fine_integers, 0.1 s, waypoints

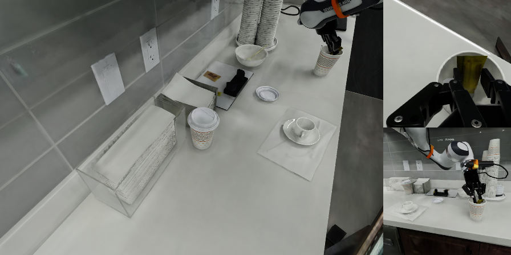R 551 -425 116, -39 -46 -80, -79 62 3, 30. Camera 271 601 576, 51 -43 -74, -64 -77 1
55122,-42531,11635,11168,-22671,3295,3020

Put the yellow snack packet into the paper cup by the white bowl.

55165,-42576,10974,10924,-22905,3570,3987
